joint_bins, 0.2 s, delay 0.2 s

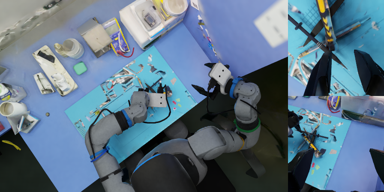R joints 23 -37 -68 -47 23 73 77, 157 -278 192, 73 32 -60, 36 -93 -5, 82. L joints -90 10 -89 0 -19 56 -57, 207 -80 63, -3 -13 -99, -78 62 -5, 31. Camera 168 -44 984, 6 -4 -100, -59 -81 0

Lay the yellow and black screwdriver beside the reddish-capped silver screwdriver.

128 128 128 128 128 128 128 255 127 117 130 138 127 135 128 101
